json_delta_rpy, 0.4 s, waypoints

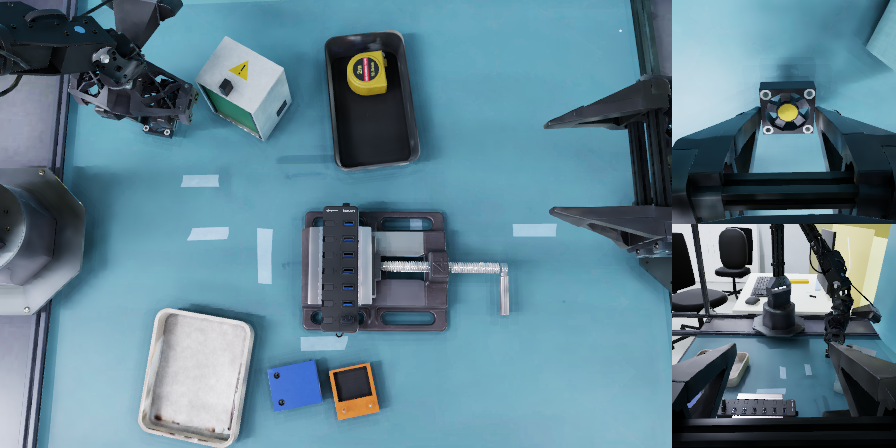R 2 -181 322, 0 100 3, 100 0 3, 70. L 170 277 42, 1 0 -100, -22 -98 0, 39. Camera -152 4 806, 22 3 -98, 0 -100 -3

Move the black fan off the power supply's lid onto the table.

{"right": {"position": {"x": 0.0, "y": 0.2, "z": 0.1}, "rotation": {"roll": 0.0, "pitch": 0.1, "yaw": 0.0}}, "left": {"position": {"x": -2.5, "y": 1.8, "z": -17.2}, "rotation": {"roll": 0.6, "pitch": 0.9, "yaw": -0.2}, "grip": 0.35}}
